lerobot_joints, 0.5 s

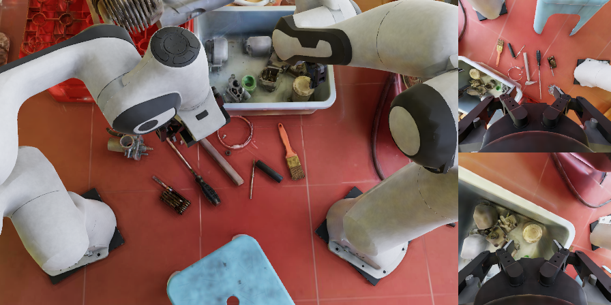R joints -12 0 -16 -144 -1 131 39, 386 -221 129, -20 -8 -98, -88 -41 22, 85. L joints 1 -40 0 -153 -1 113 45, 176 65 305, 0 -1 -100, -54 84 -1, 85. Camera -138 11 1185, 28 -3 -96, -1 -100 2
{"right_j1.pos": -11.6, "right_j2.pos": -0.3, "right_j3.pos": -15.7, "right_j4.pos": -143.7, "right_j5.pos": -0.6, "right_j6.pos": 130.6, "right_j7.pos": 39.2, "right_grip.pos": 100, "left_j1.pos": 0.9, "left_j2.pos": -40.2, "left_j3.pos": 0.2, "left_j4.pos": -153.2, "left_j5.pos": -0.7, "left_j6.pos": 113.4, "left_j7.pos": 44.6, "left_grip.pos": 100}

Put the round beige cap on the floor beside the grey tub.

{"right_j1.pos": -11.9, "right_j2.pos": 2.4, "right_j3.pos": -16.0, "right_j4.pos": -142.9, "right_j5.pos": 0.3, "right_j6.pos": 132.1, "right_j7.pos": 38.4, "right_grip.pos": 100, "left_j1.pos": 0.9, "left_j2.pos": -40.2, "left_j3.pos": 0.2, "left_j4.pos": -153.2, "left_j5.pos": -0.7, "left_j6.pos": 113.4, "left_j7.pos": 44.6, "left_grip.pos": 100}
